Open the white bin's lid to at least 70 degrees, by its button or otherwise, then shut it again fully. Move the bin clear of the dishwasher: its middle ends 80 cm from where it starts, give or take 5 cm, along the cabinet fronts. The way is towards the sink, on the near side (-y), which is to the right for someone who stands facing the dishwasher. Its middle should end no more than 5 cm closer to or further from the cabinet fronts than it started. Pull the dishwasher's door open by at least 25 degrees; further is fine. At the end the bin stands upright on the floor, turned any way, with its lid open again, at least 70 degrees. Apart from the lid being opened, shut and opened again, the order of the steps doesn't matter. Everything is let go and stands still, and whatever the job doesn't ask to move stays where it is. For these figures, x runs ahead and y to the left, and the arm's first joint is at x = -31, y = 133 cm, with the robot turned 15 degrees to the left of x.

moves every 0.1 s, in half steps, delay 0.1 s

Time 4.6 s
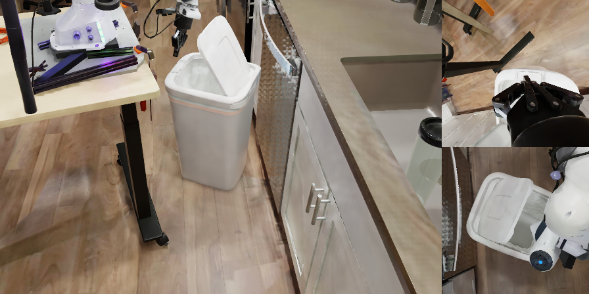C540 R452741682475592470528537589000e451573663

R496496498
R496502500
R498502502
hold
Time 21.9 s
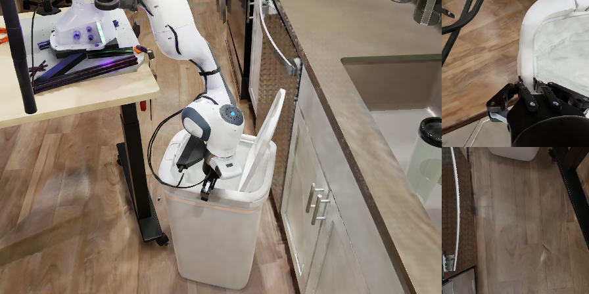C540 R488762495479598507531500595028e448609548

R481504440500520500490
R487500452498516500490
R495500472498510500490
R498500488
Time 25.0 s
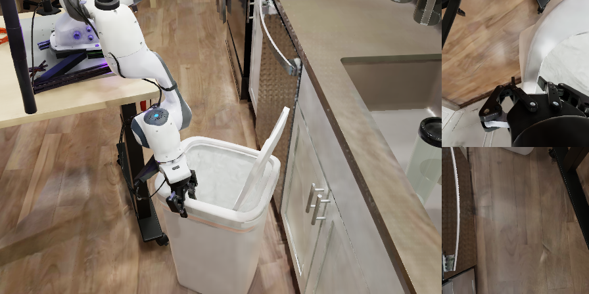C540 R477765486522597490539500592064e426609533

R500500500500500500460
R500500500500500500460
R500498500500500500460
R500498500500500500460
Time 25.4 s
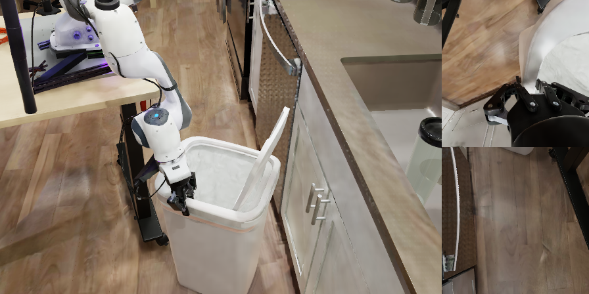C540 R477765486522597490539500592037e426609533

R500498500500500500468
R492494480500508500473
R489488466498514498473
R487482448498522498473
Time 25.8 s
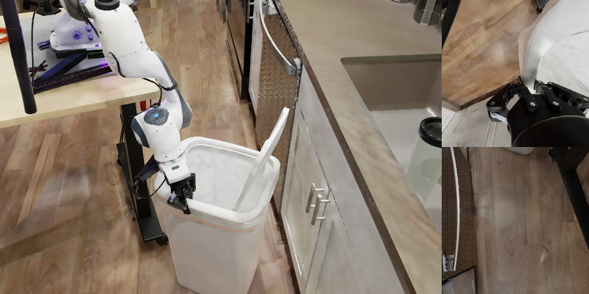C540 R476764485522597490542500591027e426608533

R493480440496526496490
R501484438496528496490
R505490440496528496490
R507496440496528496490
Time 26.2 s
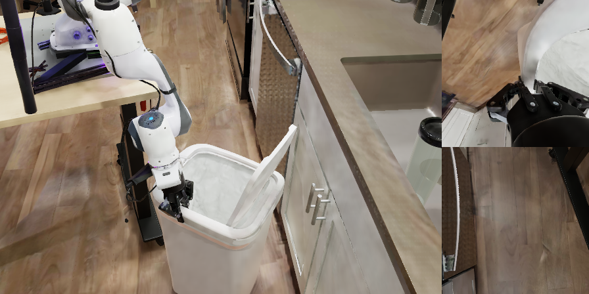C540 R473762474521597485558500581027e425609533

R507496440496528496490
R509496440496530496490
R511496440494530498490
R515498446494526498490
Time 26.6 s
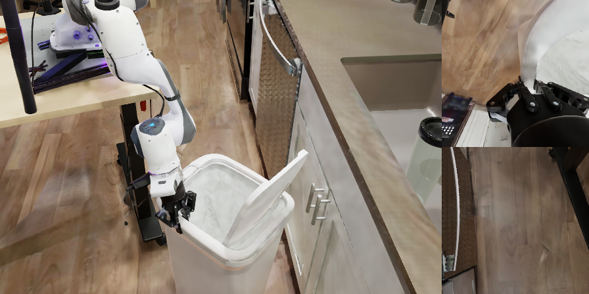C540 R474762464520596479574499568028e428614535

R517500450494524498490
R513504460496520498490
R509504466496518498490
R506502480498510500490
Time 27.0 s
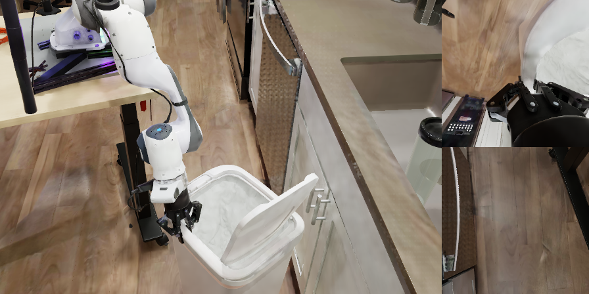C540 R476763456517595474583500555028e431619539

R504500492
hold
hold
hold
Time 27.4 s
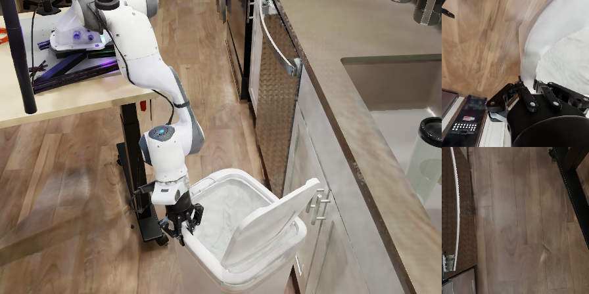C540 R477763454516595473585501553028e432621540

hold
R500500498500500498540
R500498498500500498540
R500498498500500500540
R500502504502498500540
